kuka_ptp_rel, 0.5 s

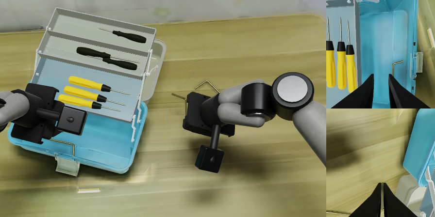R joints -31 32 -37 -85 -60 -53 -48, 471 -55 92, 9 43 -90, 12 89 44, 3. L joints -43 59 -54 -95 -5 -4 -57, 469 195 135, 9 -38 -92, -93 29 -21, 19. Camera 183 11 879, 38 -2 -92, -4 -100 0

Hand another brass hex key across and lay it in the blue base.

R: PTP_REL {A1 0.14, A2 2.70, A3 0.14, A4 1.89, A5 22.70, A6 2.38, A7 -3.39}
R: GRIP(0.0)
L: PTP_REL {A1 7.66, A2 -0.75, A3 5.14, A4 3.44, A5 10.11, A6 -16.21, A7 4.37}
L: GRIP(27.7)
